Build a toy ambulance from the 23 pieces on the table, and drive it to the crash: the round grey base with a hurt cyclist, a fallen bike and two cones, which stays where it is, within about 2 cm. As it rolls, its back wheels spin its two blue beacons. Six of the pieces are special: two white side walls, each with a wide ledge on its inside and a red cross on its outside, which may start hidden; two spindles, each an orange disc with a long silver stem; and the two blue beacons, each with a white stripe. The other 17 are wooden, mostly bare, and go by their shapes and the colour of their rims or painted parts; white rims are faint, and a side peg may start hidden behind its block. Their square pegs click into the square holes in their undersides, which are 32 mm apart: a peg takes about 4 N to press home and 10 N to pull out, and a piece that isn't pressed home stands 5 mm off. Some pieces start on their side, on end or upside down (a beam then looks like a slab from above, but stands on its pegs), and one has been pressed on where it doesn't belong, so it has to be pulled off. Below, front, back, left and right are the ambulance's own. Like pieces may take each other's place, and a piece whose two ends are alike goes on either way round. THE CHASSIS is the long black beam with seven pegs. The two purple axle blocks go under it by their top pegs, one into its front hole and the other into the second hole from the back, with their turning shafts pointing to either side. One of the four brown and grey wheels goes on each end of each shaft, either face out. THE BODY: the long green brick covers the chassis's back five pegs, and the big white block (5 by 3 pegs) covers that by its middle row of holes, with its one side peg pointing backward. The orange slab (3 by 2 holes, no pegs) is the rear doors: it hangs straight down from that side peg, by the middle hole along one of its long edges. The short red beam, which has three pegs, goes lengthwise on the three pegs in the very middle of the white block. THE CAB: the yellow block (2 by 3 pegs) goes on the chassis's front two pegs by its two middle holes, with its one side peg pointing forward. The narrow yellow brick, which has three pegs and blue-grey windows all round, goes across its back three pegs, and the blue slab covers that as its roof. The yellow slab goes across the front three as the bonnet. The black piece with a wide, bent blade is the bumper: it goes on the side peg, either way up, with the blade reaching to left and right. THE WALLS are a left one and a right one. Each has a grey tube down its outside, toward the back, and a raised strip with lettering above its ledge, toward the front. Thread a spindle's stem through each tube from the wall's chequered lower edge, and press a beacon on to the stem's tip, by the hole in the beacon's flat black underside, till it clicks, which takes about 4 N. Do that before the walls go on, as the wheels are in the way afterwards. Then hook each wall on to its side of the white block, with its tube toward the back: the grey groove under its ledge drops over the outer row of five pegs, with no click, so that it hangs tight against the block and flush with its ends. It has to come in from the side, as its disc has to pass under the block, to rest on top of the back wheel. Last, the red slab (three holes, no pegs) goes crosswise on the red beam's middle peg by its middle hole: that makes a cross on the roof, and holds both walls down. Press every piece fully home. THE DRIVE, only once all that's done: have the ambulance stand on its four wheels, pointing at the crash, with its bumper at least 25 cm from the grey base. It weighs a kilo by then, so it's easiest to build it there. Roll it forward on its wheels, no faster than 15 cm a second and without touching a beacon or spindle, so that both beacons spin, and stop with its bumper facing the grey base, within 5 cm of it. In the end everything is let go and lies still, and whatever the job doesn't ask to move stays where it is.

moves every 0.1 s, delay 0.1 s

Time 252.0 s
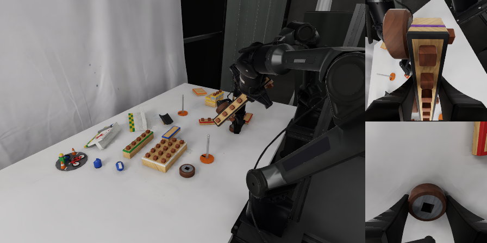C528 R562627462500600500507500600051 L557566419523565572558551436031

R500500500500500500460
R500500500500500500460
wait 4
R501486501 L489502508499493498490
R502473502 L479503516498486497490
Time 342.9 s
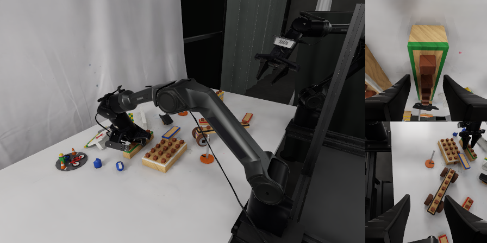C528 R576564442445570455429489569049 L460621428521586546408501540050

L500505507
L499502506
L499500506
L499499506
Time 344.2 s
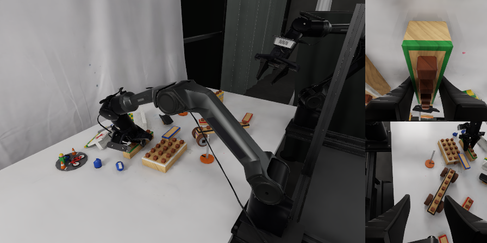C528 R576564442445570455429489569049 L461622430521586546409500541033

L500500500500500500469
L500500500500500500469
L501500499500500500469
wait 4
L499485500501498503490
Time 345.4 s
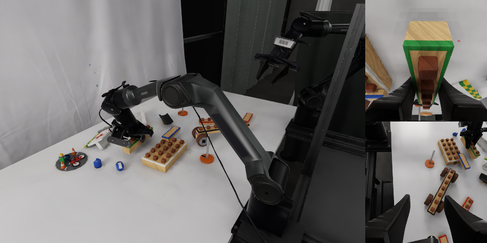C528 R576564442445570455429489569049 L462613431515586549409493541031

L536471526502510503490
L538478523501510501490
L526485515501507500490
L527485512501507500490
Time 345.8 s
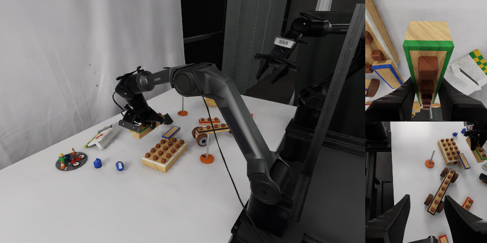C528 R576564442445570455429489569049 L473606440517586548414489550031

L531484513501508500490
L537482516501510501490
L529485513501508501490
L532486512501509500490
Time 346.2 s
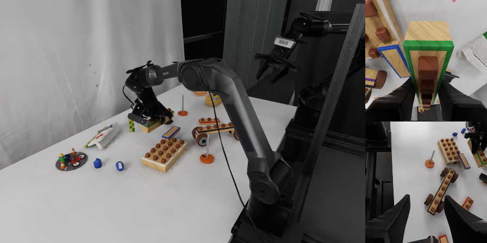C528 R576564442445570455429489569049 L481603444520586548418488556031

L535486511500509500490
L540484512500511500490
L531486509501508500490
L532488508500509500490
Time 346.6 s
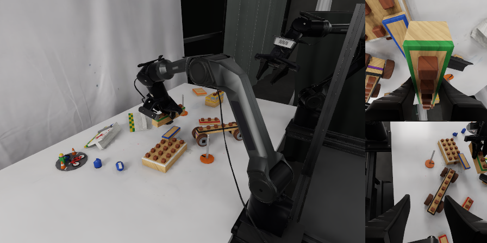C528 R576564442445570455429489569049 L493599449525585546425487565031

L536489507500510500490
L541487508500511500490
L532489506500508500490
L533490504500509500490
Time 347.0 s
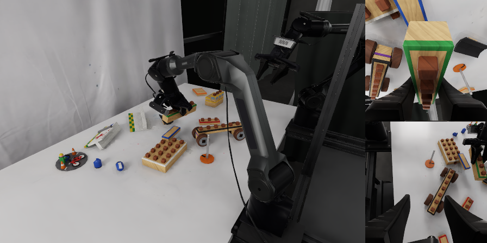C528 R576564442445570455429489569049 L502597451528585544431487571031

L537490503500509500490
L542490502500511500490
L532491502500508500490
L533492501500509500490
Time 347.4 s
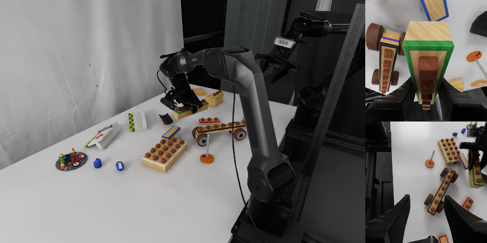C528 R576564442445570455429489569049 L515595453533586540439486578031

L537492500500509500490
L542492499500510500490
L547493499500511500490
L547494498500512501490
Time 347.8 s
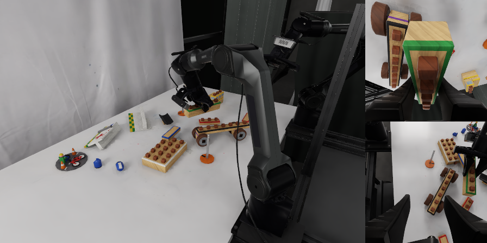C528 R576564442445570455429489569049 L527594452537586536447487584031

L546495496500511501490
L531495497501508500490
L529497495500507500490
L530499494500507500490
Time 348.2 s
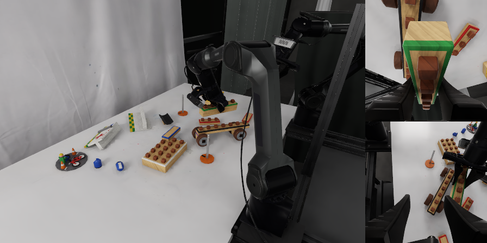C528 R576564442445570455429489569049 L540594451541586530457489590031

L531500493500507501490
L530499495500508501490
L520504497499506500490
L510508498498504499490
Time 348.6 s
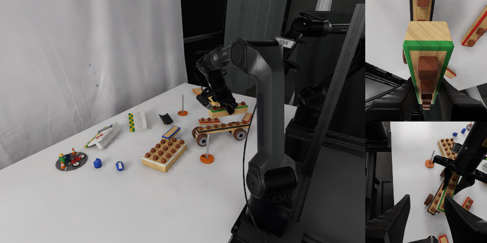C528 R576564442445570455429489569049 L549595449543586526464490593031

L505511498497503498490
L504512498496503498490
L503512499496503498490
L503511499497502498490
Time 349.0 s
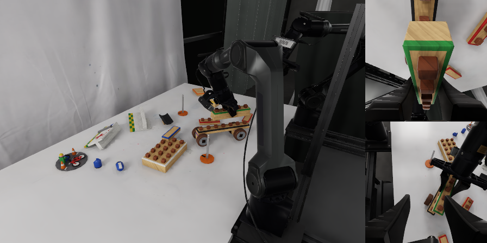C528 R576564442445570455429489569049 L551599448544587522467493594031

L504509499497503498490
L504508499497503498490
L504507499497503498490
L504504500498502498490
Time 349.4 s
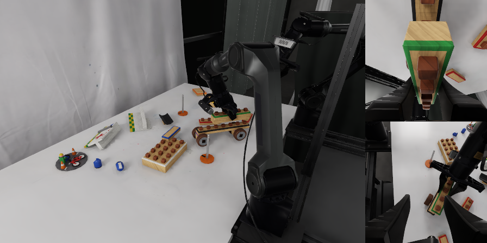C528 R576564442445570455429489569049 L551602448546587519469495595031

L503500500
L503499500
L502499500
L502499500
L502499500
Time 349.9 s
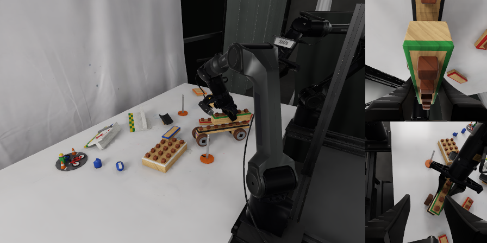C528 R576564442445570455429489569049 L551602448546587519469496595031

hold
hold
hold
hold
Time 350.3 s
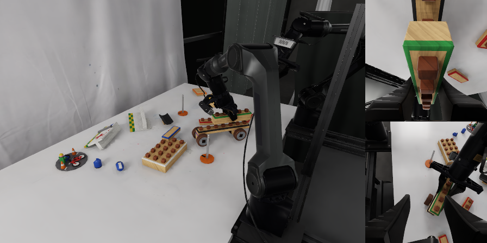C528 R576564442445570455429489569049 L552602448547586518470497595031

L500503500498500500490
L500506500497501500490
L500507500496501499490
L499506499497501500490
L498503498
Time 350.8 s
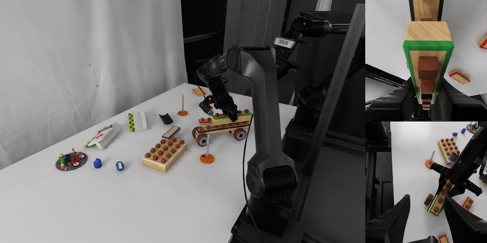C528 R576564442445570455429489569049 L552604448549586515472499596031

L498501498
L498501499
L498501499
L498501499
L498501498
hold
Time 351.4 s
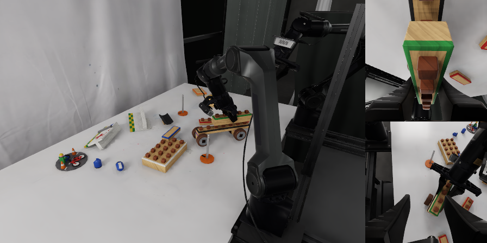C528 R576564442445570455429489569049 L552604448548586515472500596031

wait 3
L498501499
L497502499
L497502499
L498501499
L499504499
L498507500
L498510500
L498509500
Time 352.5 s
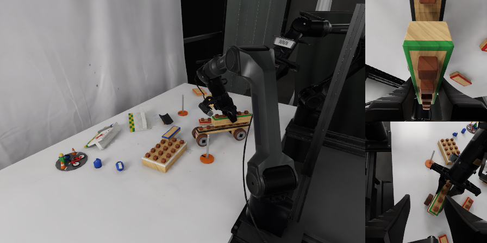C528 R576564442445570455429489569049 L552605448548587514472500596031

L498506501
L498505501
L498504501
L498504501
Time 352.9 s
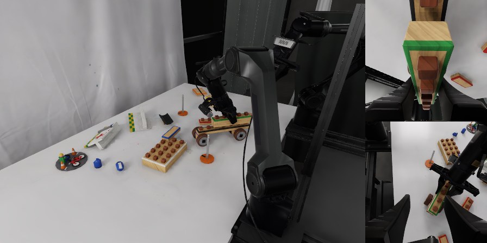C528 R576564442445570455429489569049 L552606448548587513472501596031

L498503501
L499503501
hold
hold
hold
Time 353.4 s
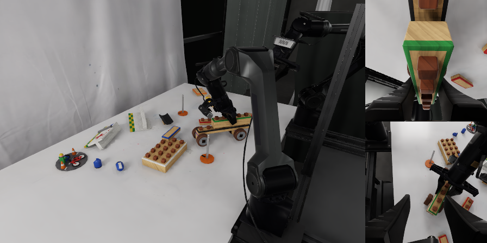C528 R576564442445570455429489569049 L552606448548587513472500596031

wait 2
L498508497499499501490
L497516494498500502490
L496521492496501502490
L496525489494501503490
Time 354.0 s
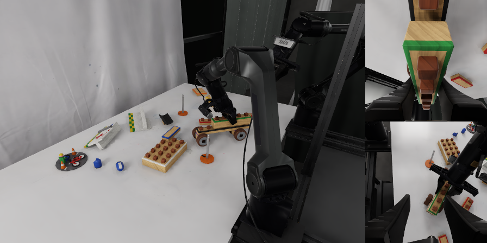C528 R576564442445570455429489569049 L552607448548586514472499596031

L495530486492501503490
L495534483491501503490
L494538481490502504490
L493542479489502504490
L492546476487502505490
L491551473486503505490
L491555470485503505490
L490559467483504506490
L490556468484504506490
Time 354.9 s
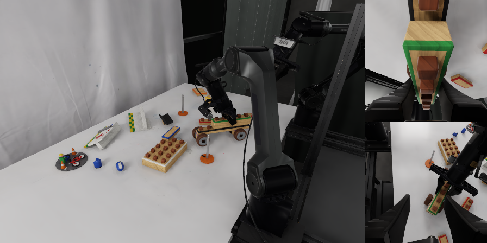C528 R576564442445570455429489569049 L552607448548587515472499596031

L490553468484503506490
L491553468484504505490
L492551469484504505490
L493550469485504504490
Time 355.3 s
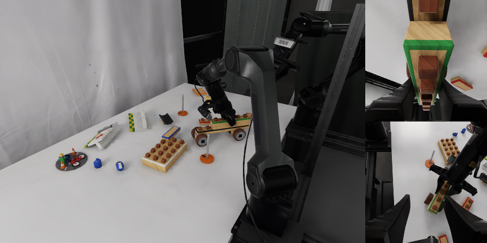C528 R576564442445570455429489569049 L551608447547587515472499596031

L493550469485504504490
L496531481490502503490
L498513493496500501490
L500504498498500500490
L502495503501500499490
L502498501
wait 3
L500500501500500500519
L500500501500500500519
L500500501500500500516
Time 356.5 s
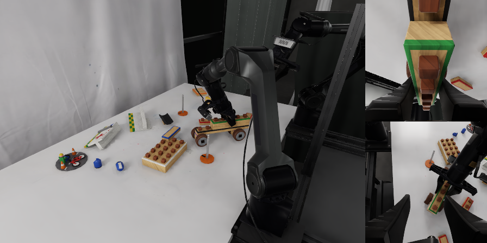C528 R576564442445570455429489569049 L551609447547587514472500596047

hold
L500498501
L500498501
hold
L496484499503498501500
L491470498505496503500
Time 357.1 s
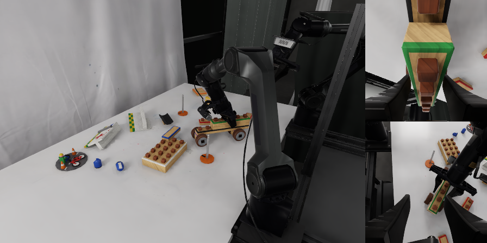C528 R576564442445570455429489569049 L551608447547587514472499596048

L478460496508491505500
L468457493510487506500
L459475489506484504500
L455492487502484502500
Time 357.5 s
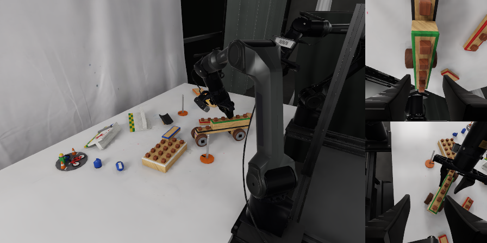C528 R576564442445570455429489569049 L543595446541587528462488592048

L455504486498484500500
L467505488498489500500
L469505487498489499540
L466507485498488499540
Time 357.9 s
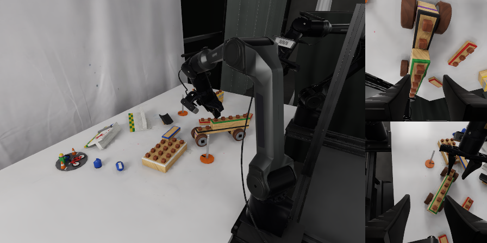C528 R576564442445570455429489569049 L531596443537587533449489585063

L460508482498486498536
L469506486498489499517
L471506485498489498506
L469508482498487497500
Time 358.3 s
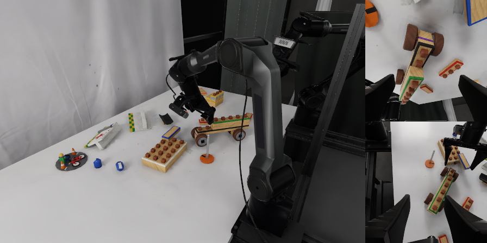C528 R576564442445570455429489569049 L519597439533587536438491578098

L464510478498485497500
L472509483498488497500
L472509482498488497500
L471510480498487496500
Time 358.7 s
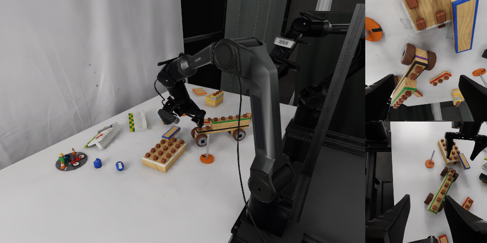C528 R576564442445570455429489569049 L509599433529587540428492569098

L466511476498485496500
L474510480498488497500
L475510479498488497500
L476510477498488496500
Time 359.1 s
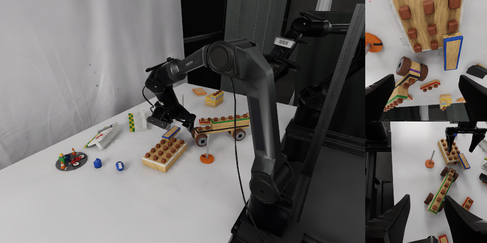C528 R576564442445570455429489569049 L499601427526587542420495559098

L475510475498487496500
L478510478499488496500
L487508485499491497500
L494512492499494497500
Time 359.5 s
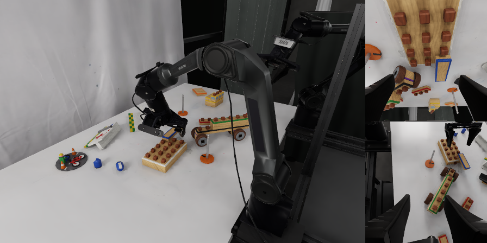C528 R576564442445570455429489569049 L491603420522587545413497549098

L498516495499496497500
L499518497499497498500
L500517497
L500514497
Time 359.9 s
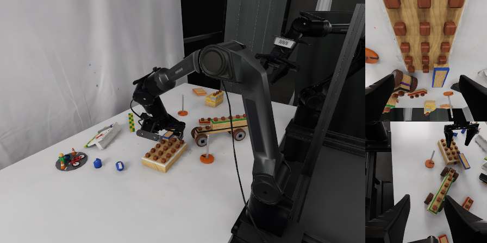C528 R576564442445570455429489569049 L490607420522587545411498546098

L500513497500499499500
L500513497
L500513497499498498500
L501511497
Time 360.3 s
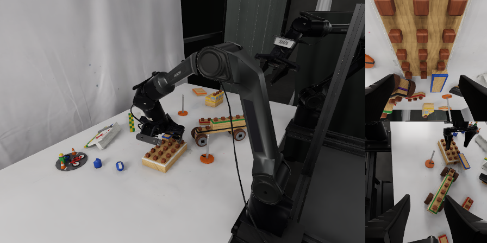C528 R576564442445570455429489569049 L489609420521587546411498545098

L501508497
L502505497
L502504497
L502504497
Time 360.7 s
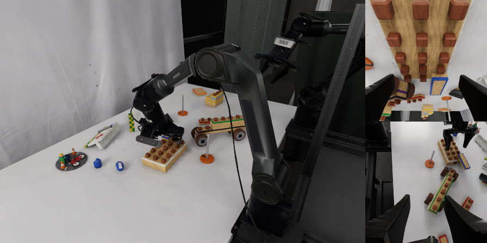C528 R576564442445570455429489569049 L489611420521587545410498544098

L502504497
L502503498
L501502499
hold
hold
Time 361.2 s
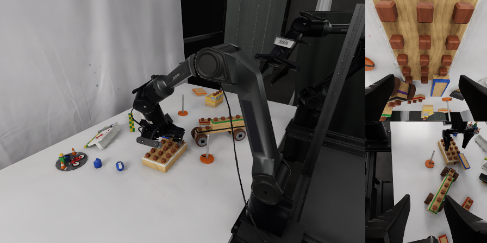C528 R576564442445570455429489569049 L489611419521587545410500544098

hold
L502503501
L504505502500501500500
L505506503
L504504504
L503502503
L503500503
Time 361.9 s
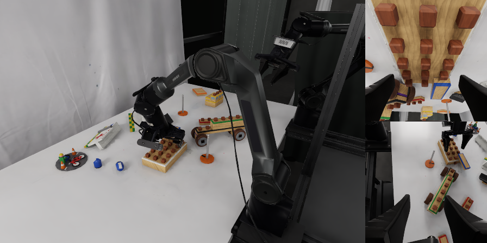C528 R576564442445570455429489569049 L489613419521587545410500543098

L503500503
L503500503
L503500503
L502500502
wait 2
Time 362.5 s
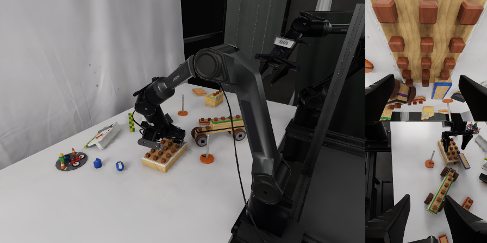C528 R576564442445570455429489569049 L490613419522587545410500544098

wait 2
L502500501500501499500
L504501501
L503501501
L502500501
hold
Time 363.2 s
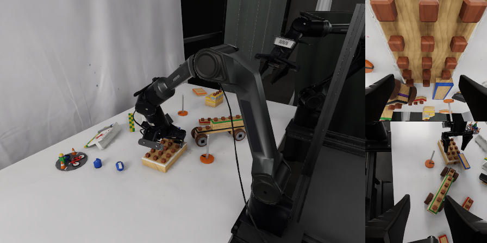C528 R576564442445570455429489569049 L491614420522587545410500545098

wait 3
L501506501
L501512503
L500515503
L499515503501499501500
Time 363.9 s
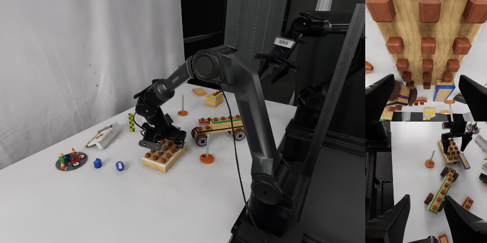C528 R576564442445570455429489569049 L491616421523586545411501545098

L499513502
L499511502
L500510502
L500509501
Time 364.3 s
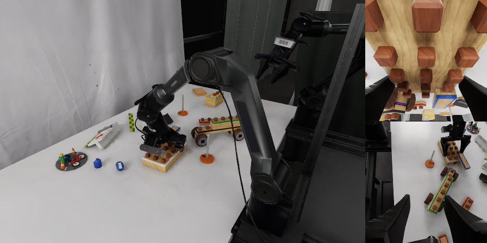C528 R576564442445570455429489569049 L491620421523586546410500545098

L500510501
L500507500
L500504500
L500502500
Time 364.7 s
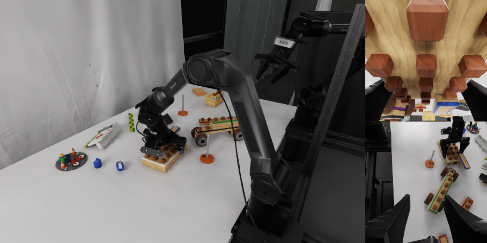C528 R576564442445570455429489569049 L491622422523586546410500544098

hold
hold
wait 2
L500501499499500500460
L499500500499500500460
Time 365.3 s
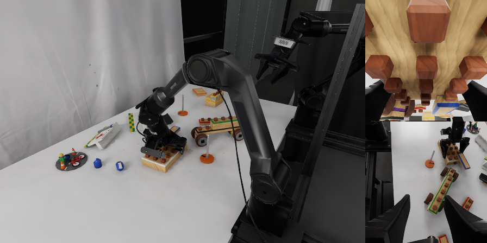C528 R576564442445570455429489569049 L491622422522586546410500544097

L499500500500500500460
L499500500500500500460
L499500500500500500460
hold
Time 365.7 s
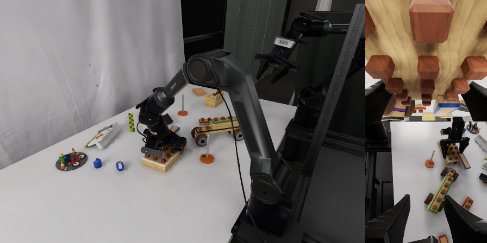C528 R576564442445570455429489569049 L491622422522586546410500544095

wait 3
R490497505497507498485 L498486499
R480494509493513496485 L497472498501499501490
R472492512491518495492 L492464509503498505490
R469494514490520494500 L487457522505497510490
